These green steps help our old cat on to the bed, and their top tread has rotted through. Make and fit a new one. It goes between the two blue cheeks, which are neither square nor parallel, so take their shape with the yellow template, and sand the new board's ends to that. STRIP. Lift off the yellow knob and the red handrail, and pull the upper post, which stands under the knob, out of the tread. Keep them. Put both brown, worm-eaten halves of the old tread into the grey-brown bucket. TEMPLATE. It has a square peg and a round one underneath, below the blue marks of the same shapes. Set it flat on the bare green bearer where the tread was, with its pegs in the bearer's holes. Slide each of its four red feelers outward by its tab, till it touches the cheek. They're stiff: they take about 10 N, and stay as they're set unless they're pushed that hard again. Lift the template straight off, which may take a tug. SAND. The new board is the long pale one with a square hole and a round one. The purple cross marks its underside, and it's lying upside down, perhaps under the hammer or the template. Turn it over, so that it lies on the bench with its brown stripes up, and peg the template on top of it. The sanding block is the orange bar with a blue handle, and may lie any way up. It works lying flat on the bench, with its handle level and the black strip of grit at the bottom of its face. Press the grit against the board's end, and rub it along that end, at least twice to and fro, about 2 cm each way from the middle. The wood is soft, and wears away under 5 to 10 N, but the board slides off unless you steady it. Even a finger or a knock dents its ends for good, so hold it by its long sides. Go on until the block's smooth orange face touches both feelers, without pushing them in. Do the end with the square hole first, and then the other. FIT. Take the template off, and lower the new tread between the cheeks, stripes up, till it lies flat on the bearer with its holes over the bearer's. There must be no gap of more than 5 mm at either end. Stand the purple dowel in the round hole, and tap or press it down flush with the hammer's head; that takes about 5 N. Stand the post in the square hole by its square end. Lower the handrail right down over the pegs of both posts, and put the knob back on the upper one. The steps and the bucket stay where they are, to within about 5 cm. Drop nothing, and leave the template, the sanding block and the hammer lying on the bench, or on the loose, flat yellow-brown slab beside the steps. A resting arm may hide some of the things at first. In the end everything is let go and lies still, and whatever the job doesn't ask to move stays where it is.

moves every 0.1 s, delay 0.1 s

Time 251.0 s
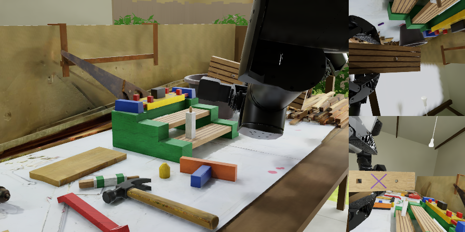C513 R563531526423493437482598511092e662466585 L551536515510491599518402490070e543497376

hold
hold
R497495501504497503500e498498502
R490488507515489509500e494493506
R482482519527481515500e490487510
R476482534535480517500e488483511
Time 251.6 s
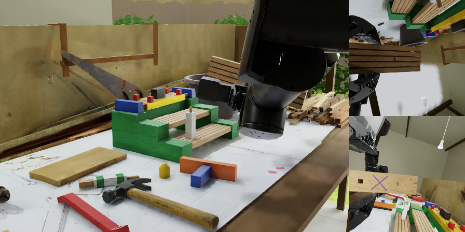C513 R562529526432497427473594521092e661465586 L551536515510491599518402490070e543497376

R476487542535484515500e491482510
R482491535525491510500e494487506
R490494518511497504500e498494502
R497498505
hold
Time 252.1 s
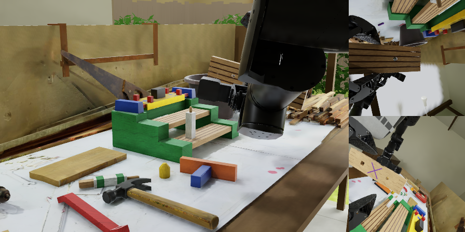C513 R555524539447519418452573548092e657459589 L551536515510491599518402490070e543497376

hold
hold
R500502498502498500500e499501500
R500506495507494501500e496502502
R498510494513490502500e491502504
R495514497520486502500e486502506
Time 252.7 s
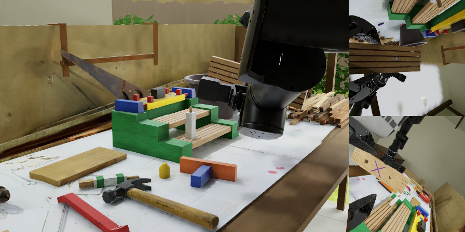C513 R556527538452525416449570551092e656459590 L551536515510491599518402490070e543497376

R491517506526485503500e482500508
R484517520531485504500e479498509
R478515534535487505500e477495509
R469507546536489507500e477491509
R466498553535492507500e477489509
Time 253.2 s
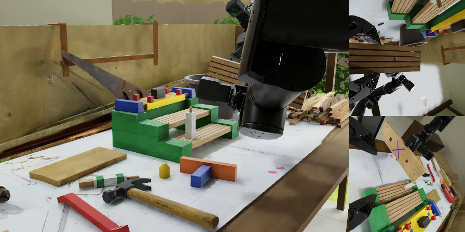C513 R550538548469567432433535565092e647458594 L551536515510491599518402490070e543497376

R465490553531495507500e481488507
R470485543523497506500e485489505
R481488526514499504500e491493503
R492494510506499502500e497497501
R498498501
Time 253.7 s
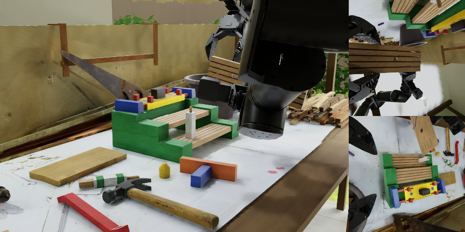C513 R537534570466587463427500568092e639454596 L551536515510491599518402490070e542497376

hold
hold
hold
L501493500494506502490
L502485500489512504490
L503482503489514507490
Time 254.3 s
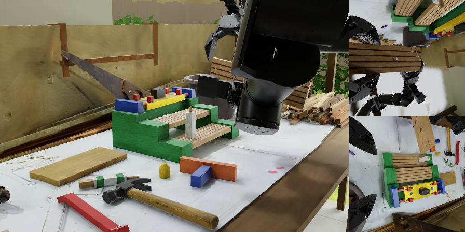C513 R537534570466587464427500568092e639454597 L552536514516499599518402496070e539495376

L508488505489514508490
L510500505489514508490
L508509506490514509490
L506515505490514510490
L506516505490514510490
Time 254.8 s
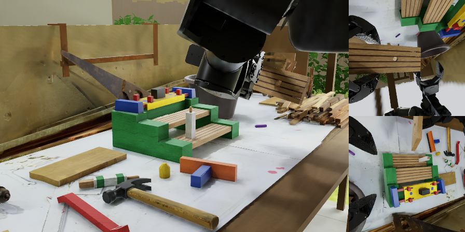C513 R537534570466587464427500568092e639454597 L556536516539523589532406510070e524491379

L504517505491514511490
L504517505492514511490
L503517505492514512490
L503517505493514512490
L503517505494514512490
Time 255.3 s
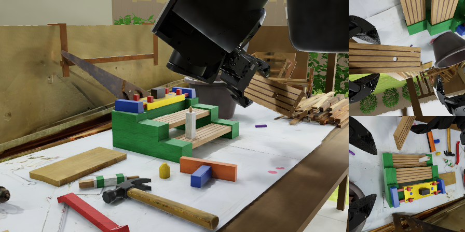C513 R537534570466587464427500568092e639454597 L560546517553547571554417514070e516496392

L504518505494514512490
L504518505495514513490
L503518504496514514490
L503518503497514514490
L504518504498514513490
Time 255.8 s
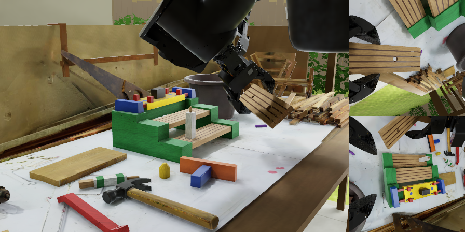C513 R537534570466587464427500568092e639454597 L561556518555566551575434505070e510501409

L504519503498514514490
L503520502499514514490
L503519502500515514490
L503519502500515514490
L504518502502514514490
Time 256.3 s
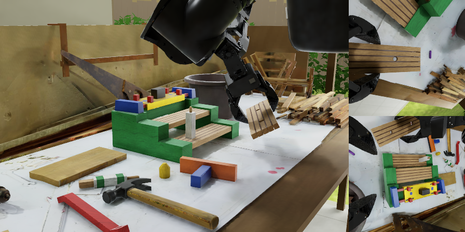C513 R537534570466587464427500568092e639454597 L562568519546582535589458483070e507503426

L504519501503514514490e492494522
L505519499503515513490e491491520
L504519500504515513490
L503520500505515513490
L504518499505515512490
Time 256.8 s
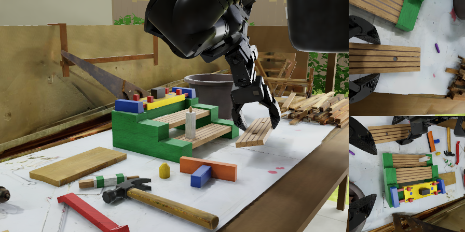C513 R537534570466587464427500568092e639454597 L563577519534589531590480460070e505501434

L504511498503509507490
L503509499503507506490
L500511501505508507490
L502510500504508506490
L502508498503506505490
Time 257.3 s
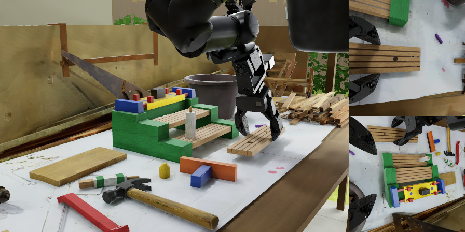C513 R537534570466587464427500568092e639454597 L563583519526591533583496445070e504500438

L501507500502503502490
L501507500
L499508500
L498507500
L499505500
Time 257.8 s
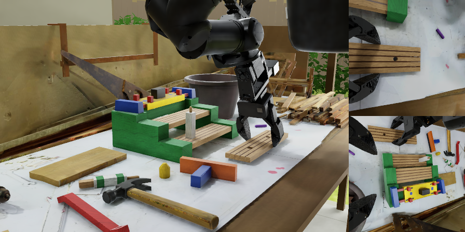C513 R537534570466587464427500568092e639454597 L564587519525591534581500441070e504499439

L500503500
hold
hold
hold
L500501501500500501523
L500500501500500500523
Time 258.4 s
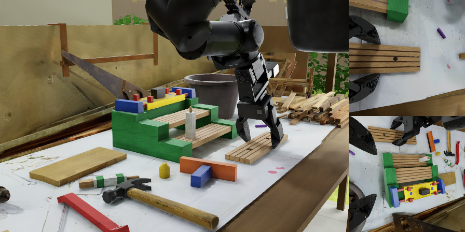C513 R537534570466587464427500568092e639454597 L564588519525591534581500441072e504499439

L500500499500500500520
L499501499500500500509
hold
hold
hold
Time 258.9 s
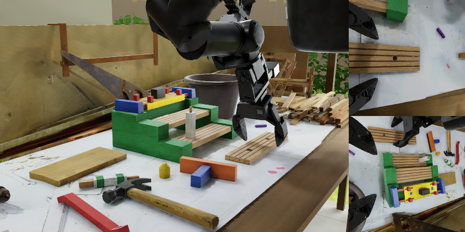C513 R537534570466587464427500568092e639454597 L564588519525590534581500441093e504499438

hold
L498490498
L496481496
L489477490503499499500
L483478481506498497500
L483484479505498497500
L483489476504498497500
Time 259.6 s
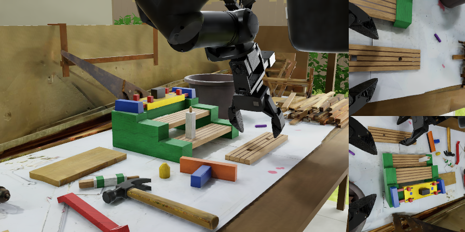C513 R537534570466587464427500568092e639454597 L559579513527588539582500443093e499494428

L482491473506498496500
L478493468505498496500
L486496476502498498500
L486496478503498498500
L485493476506499496500
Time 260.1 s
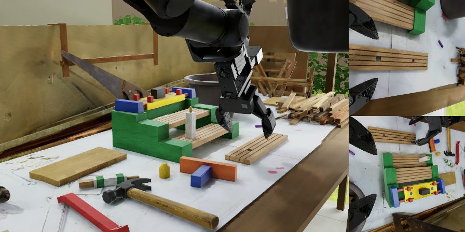C513 R537534570466587464427500568092e639454597 L551575502531583547584500445093e496483407

L478497466505497496500
L485498476503498498500
L485500476502498498500
L484496475505498496500
L477500466505497497500
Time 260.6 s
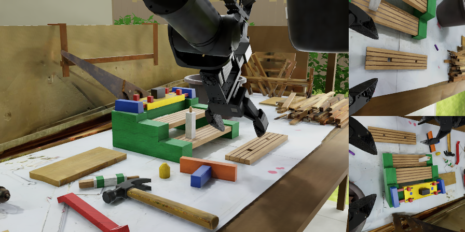C513 R537534570466587464427500568092e639454597 L543572491535575556585500447093e499472390

L484502475502497498500
L485502476502497498500
L483497475506498497500
L476502465505497497500
L484503475502498498500
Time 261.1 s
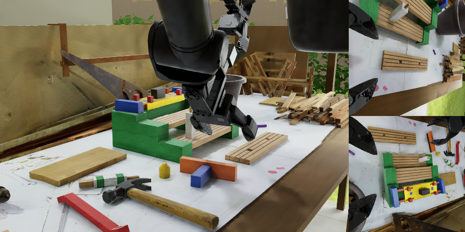C513 R537534570466587464427500568092e639454597 L533570477536566566587501451093e505463378

L485503476502498498500
L483498475506499497500
L476503466505497497500
L484504476502498498500
L485505476502498498500
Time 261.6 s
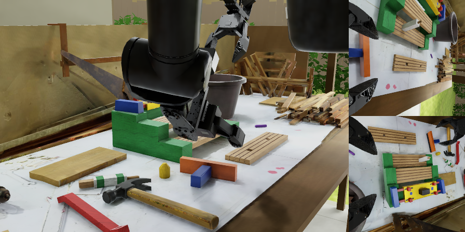C513 R537534570466587464426500568092e639454597 L525569466537560571588501453093e507460375

L484501476505498497500
L482505472504498498500
L486505477503499498500
L493504487
L494506490501499499500
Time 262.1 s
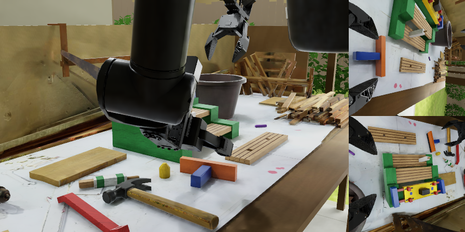C513 R537534570466587464426500568092e639454597 L517570455537553576590501456093e507463376

L494505492503499498500
L494507489
L496506492501499499500
L496504494
L497505494501500499500
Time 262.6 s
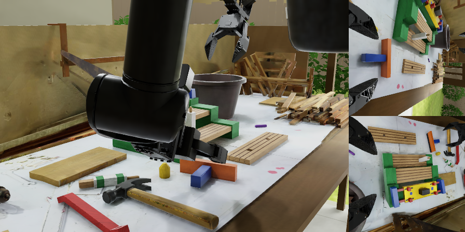C513 R537534570466587464426500568092e639454597 L514571452537549579590500457093e507467378

L497504494
L497505494501500499500
L498504495
L500503497
hold
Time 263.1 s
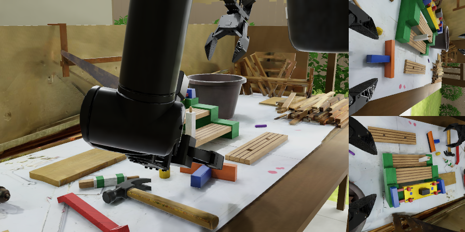C513 R537534570466587464426500568092e639454597 L512573450537547580590500457093e506470379

hold
hold
R498501500e498501500
R491505500501499499500e488504502
R481509500503498498500e474508503
R471512498504497497500e461511503
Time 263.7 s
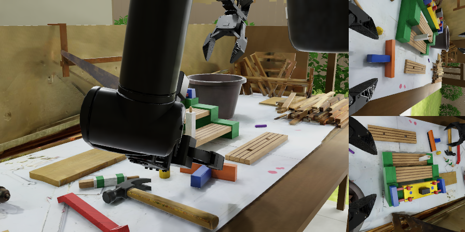C513 R534535570467588465426500567092e634455597 L512573450538548580590500457093e506470379

R463513495504496496500e450514500
R457514492505496496500e443515496
R452513486505496496500e438515490
R451512479505496495500e435515484
R450509473505497496500e436514478
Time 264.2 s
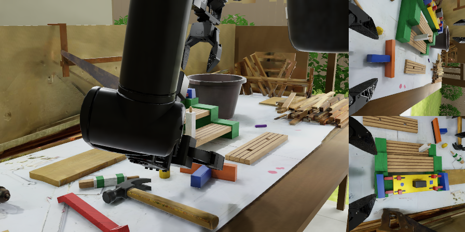C513 R514542566477593471421500562092e608462595 L512573450538548580590500457093e506470379

R453506468504498497500e441512473
R459504466504498497500e447509470
R466503466504499497500e454507469
R473501469503499498500e463505472
R480500475502499498500e474503478
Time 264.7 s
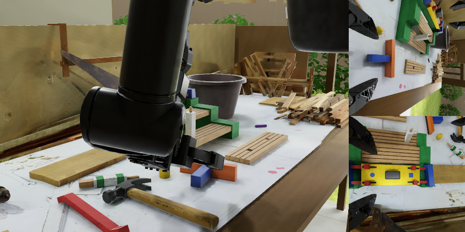C513 R493545550483596478419499559092e581467582 L513573450538547580590500457093e506470379

R489500485e485502486
R496500494e495501495
hold
hold
hold
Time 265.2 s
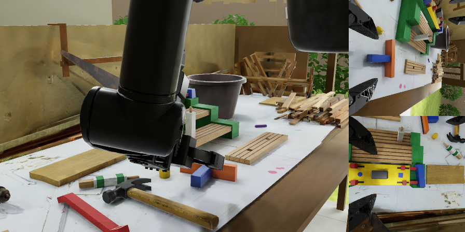C513 R488545545485597479419500558092e574468576 L513573450538547580590500457093e506470379

hold
R499510500e501506498
R498527499e501515494
R500532496e501517492
R503520496e501510496
R501506499
hold
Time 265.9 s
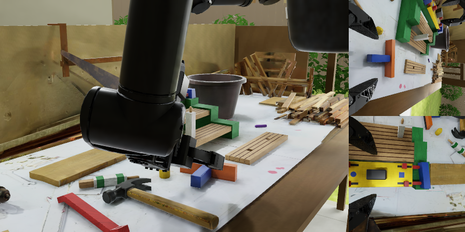C513 R488554545485597479419500559092e574472574 L513573450538547580590500457093e506470379

hold
hold
hold
R500500499500500501460
R500500499500500501460
R501500499500500500460
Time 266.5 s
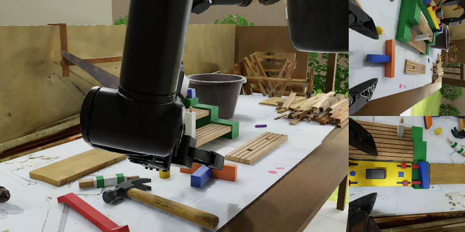C513 R488554544484597479419499558078e574472574 L513573450538547580590500457093e506470379

R501500501500501500460
R500500501500500500460
R500500500500500500464
R500500500500500500478
R500500500500500500486
